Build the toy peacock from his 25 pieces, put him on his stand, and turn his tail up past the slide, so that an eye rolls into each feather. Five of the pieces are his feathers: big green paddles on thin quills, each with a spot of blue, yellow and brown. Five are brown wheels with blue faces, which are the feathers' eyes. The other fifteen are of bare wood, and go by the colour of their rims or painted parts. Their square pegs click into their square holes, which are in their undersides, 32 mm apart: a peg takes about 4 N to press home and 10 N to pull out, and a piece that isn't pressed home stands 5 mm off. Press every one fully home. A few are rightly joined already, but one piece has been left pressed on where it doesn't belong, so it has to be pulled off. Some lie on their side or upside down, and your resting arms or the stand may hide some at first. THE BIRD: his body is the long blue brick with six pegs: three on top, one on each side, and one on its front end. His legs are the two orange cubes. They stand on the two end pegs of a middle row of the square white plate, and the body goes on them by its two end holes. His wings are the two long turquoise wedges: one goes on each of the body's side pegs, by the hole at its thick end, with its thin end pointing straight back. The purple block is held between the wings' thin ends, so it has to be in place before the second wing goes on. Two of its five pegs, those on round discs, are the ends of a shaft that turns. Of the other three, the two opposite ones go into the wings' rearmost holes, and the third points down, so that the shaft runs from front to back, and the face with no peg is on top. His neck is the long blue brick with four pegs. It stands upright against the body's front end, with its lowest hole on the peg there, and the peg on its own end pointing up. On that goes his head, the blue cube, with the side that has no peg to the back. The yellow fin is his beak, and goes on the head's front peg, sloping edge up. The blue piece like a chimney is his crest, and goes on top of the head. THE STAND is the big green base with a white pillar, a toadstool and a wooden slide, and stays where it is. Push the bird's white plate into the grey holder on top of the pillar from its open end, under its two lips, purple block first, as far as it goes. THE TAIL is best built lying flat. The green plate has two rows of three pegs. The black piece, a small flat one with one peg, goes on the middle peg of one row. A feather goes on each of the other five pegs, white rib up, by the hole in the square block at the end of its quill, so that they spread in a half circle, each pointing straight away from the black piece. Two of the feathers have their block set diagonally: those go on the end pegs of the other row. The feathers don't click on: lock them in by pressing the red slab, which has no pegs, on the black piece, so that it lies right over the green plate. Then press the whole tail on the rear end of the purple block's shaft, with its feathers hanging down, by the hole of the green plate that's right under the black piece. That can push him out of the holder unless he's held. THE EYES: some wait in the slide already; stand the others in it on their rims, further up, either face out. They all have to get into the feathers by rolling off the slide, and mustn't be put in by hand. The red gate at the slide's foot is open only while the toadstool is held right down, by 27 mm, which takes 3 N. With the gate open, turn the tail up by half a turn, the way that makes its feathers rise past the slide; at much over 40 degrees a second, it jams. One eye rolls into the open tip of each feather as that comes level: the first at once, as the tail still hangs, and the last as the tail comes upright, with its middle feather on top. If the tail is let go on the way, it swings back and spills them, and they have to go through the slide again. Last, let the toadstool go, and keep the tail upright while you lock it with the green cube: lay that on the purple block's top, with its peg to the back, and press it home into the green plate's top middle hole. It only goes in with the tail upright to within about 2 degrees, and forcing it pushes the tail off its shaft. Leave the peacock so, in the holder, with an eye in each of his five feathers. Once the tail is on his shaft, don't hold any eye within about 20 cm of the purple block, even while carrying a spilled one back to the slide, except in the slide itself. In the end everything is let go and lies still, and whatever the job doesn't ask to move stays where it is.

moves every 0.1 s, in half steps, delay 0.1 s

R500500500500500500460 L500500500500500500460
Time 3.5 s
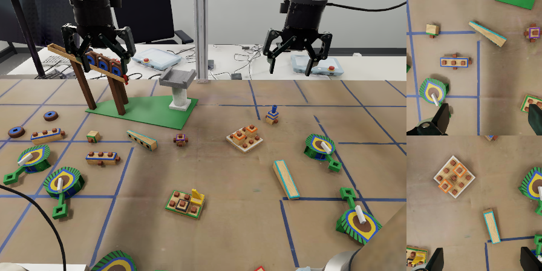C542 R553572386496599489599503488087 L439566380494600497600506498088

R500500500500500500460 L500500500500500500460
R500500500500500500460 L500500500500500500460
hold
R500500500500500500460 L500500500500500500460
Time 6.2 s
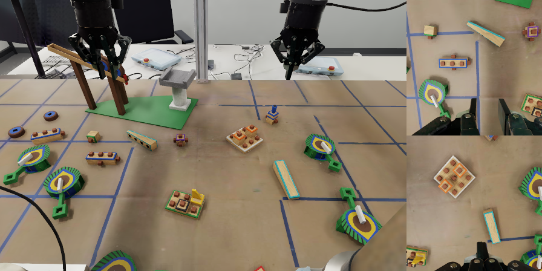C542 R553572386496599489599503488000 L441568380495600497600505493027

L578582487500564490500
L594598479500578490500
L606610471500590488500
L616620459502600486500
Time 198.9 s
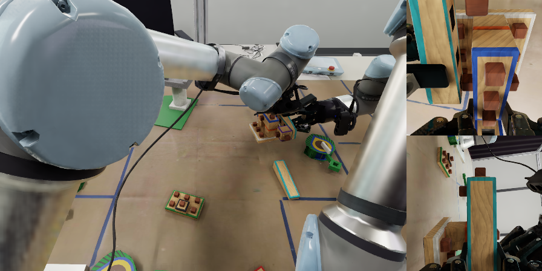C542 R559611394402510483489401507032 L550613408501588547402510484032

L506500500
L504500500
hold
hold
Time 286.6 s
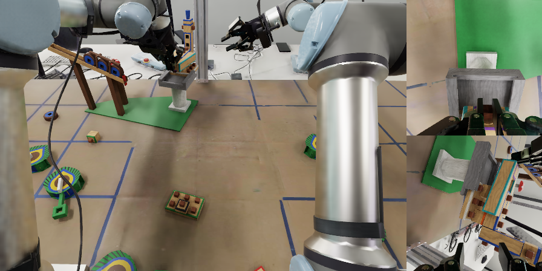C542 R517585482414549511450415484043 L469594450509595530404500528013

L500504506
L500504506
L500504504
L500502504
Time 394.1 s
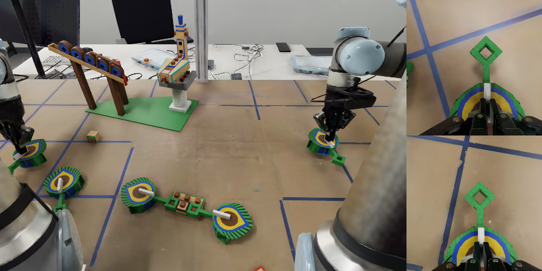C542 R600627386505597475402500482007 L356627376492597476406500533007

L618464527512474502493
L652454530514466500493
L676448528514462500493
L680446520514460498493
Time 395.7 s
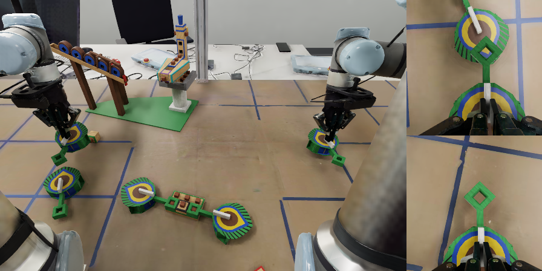C542 R600628386505597475402500482007 L394617381498599485400499505007

L598512503500482498493
L636518498500474496493
L670520492498468494493
L698524480498462494493
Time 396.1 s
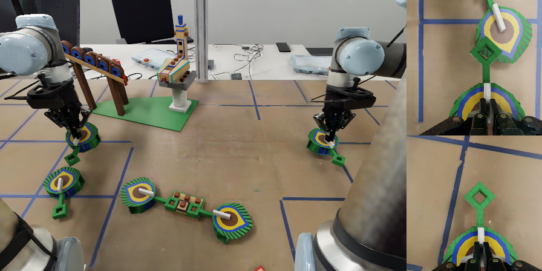C542 R600628386505597475402500482007 L409618381501599485400500495007

L720524468494458492493
L731524451492456492493
L735524437490454494493
L729524423488454494493
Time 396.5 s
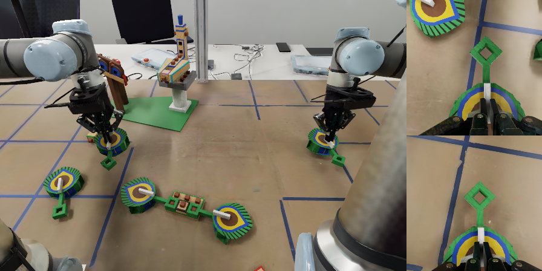C542 R600628386505597475402500482007 L436621376507598483403503477007

L717522414486456496493
L695520410486460498493
L669516412486464500493
L637514420488470500493
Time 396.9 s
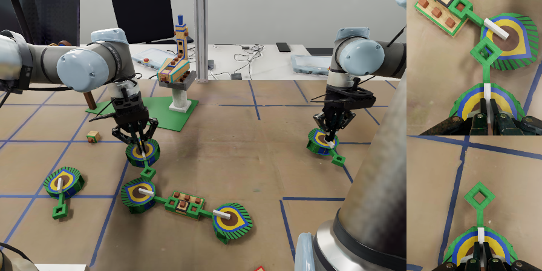C542 R600628386505597475402500482007 L458623367511597480407503462007

L599510439490478500493
L564508459494486500493
L536506478496492500493
L518504490
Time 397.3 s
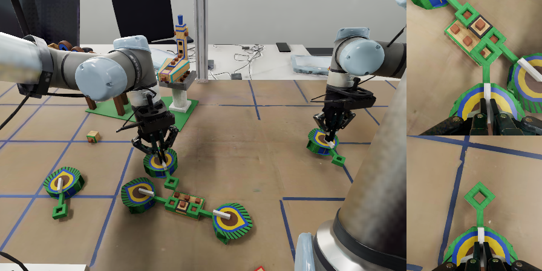C542 R600628386505597475402500482007 L470623360513597478411501454007

L508502496
hold
hold
hold
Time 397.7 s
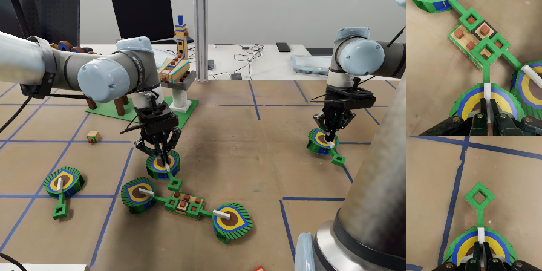C542 R600628386505597475402500482007 L471624359513596477412501453007

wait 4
L500506502
L500510502
L500514502
L500514500
L498514498
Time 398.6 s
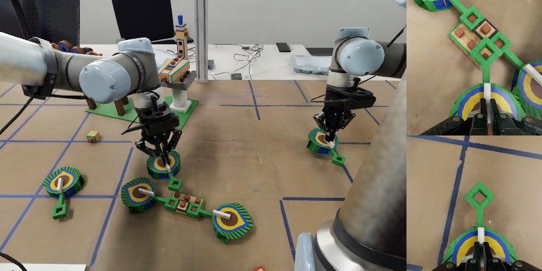C542 R600628386505597475402500482007 L471625360513596477412501453007

L498514498
L498514498
L498514498
L500514498
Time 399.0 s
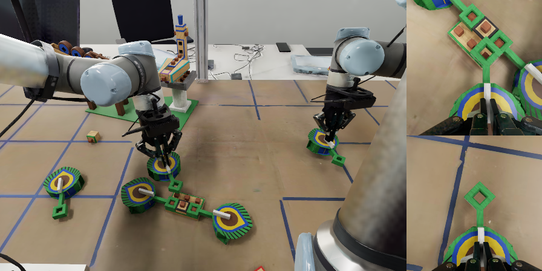C542 R600628386505597475402500482007 L471626360513596477412501453007

L500512498
L500510498
L500510498
L500510498
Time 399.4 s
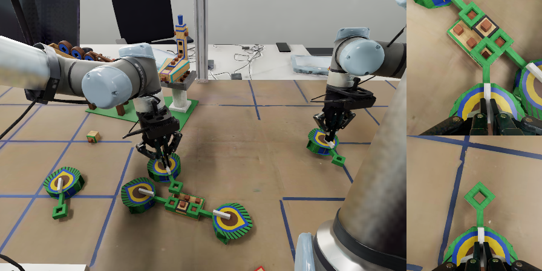C542 R600628386505597475402500482007 L471628360513596477412501453007

L500510498
L500510498
L498510498
L498510498
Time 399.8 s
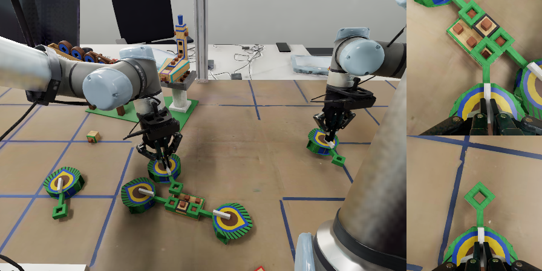C542 R600628386505597475402500482007 L471629360513597477412501453007

L498510498
L500510498
L500508498
L500506498
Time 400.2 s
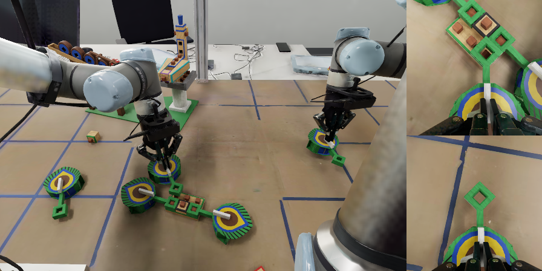C542 R600628386505597475402500482007 L471630360513596477412501453007

L500504498
L498504498
hold
hold
hold
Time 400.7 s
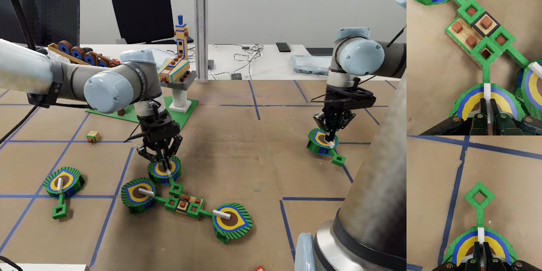C542 R600628386505597475402500482007 L471630360513596477412501453007

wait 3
L500502500
L500506500
L500508500
L500510500
L500510500
L500510500
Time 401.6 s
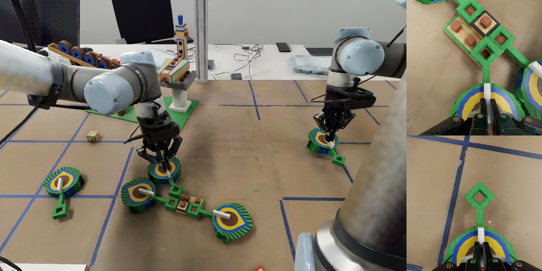C542 R600628386505597475402500482007 L470631360513596477412501453007

L502510500
L502510500
L502510500
L500510498
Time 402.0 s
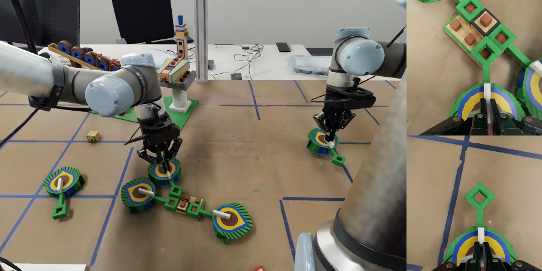C542 R600628386505597475402500482007 L470632360513596477412501453007

L500508498
L500508498
L500508500
L500508500
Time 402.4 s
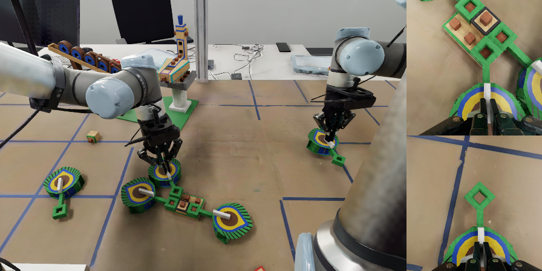C542 R600628386505597475402500482007 L470634360513596477412501453007

L500510500
L500508500
L500508500
L502506500
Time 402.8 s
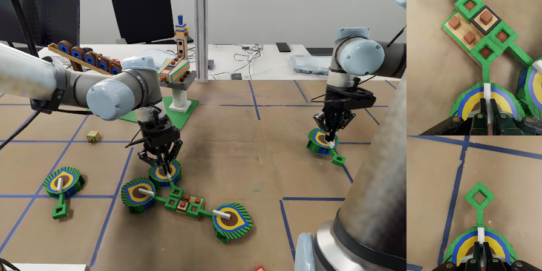C542 R600628386505597475402500482007 L470634360513596477412501453007

L502504500
hold
hold
hold
L500502500500502500514
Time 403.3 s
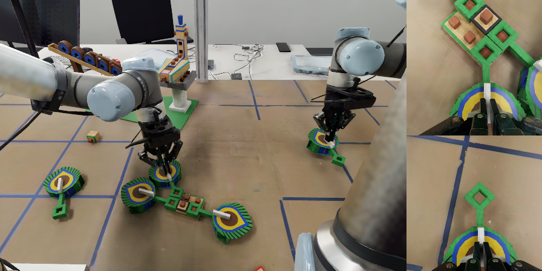C542 R600628386505597475402500482007 L471635360513596477412501453007

L500502500500502500514
L500502500500502500514
L500500500500500500514
L500500500500500500512
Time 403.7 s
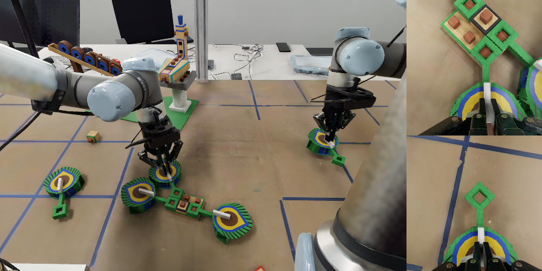C542 R600628386505597475402500482007 L470635360513596477411501454021

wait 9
L498490502
L498482504
L496472506
L496466510
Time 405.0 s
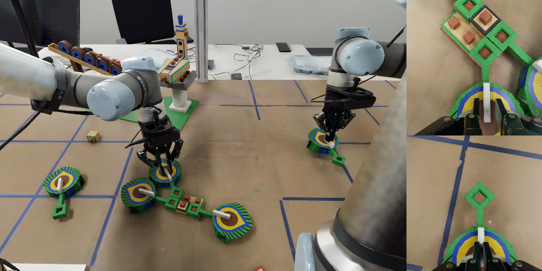C542 R600628386505597475402500482007 L470634360513596477411501454021

L496472508
L498480506
L498488504
L498494502
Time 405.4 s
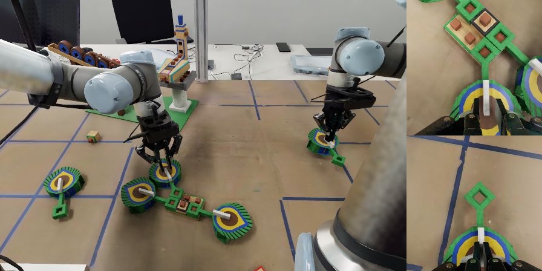C542 R600628386505597475402500482007 L470631361513596477411501454021

hold
hold
hold
hold
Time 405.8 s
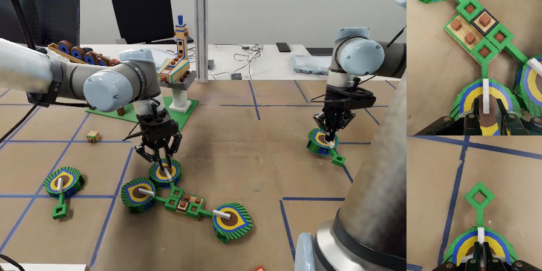C542 R600628386505597475402500482007 L469630361513597477411501454021

hold
L490500504
L458498512498502502500
L410494523496504502500
L354488532494508504500
L302482532492510504500
L258478523490512502500
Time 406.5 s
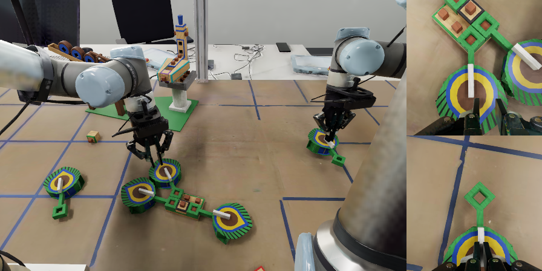C542 R600628386505597475402500482007 L454629365511596475410499456021

L230474507486514500500
L286478496488512498500
L284476478488512496500
L288474460486512494500
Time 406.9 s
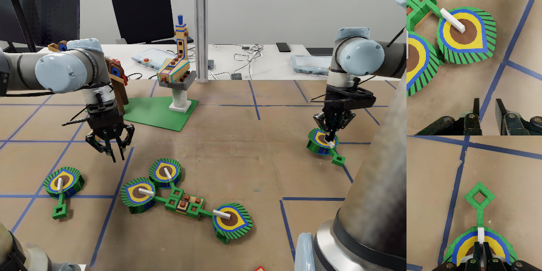C542 R600628386505597475402500482007 L429626366510595471408497461021

L285472444486512492500
L297472434484512490500
L327474432486510490500
L371480443490508490500
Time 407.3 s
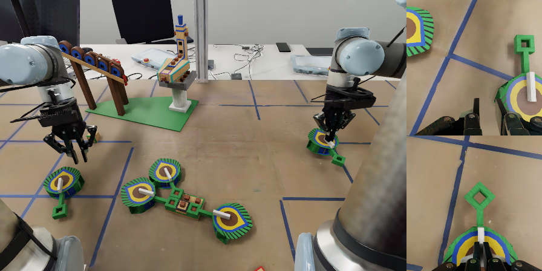C542 R600628386505597475402500482007 L403623360511593465406498465021

L418486459492506492500
L454492475496504496500
L478496486
L490498492
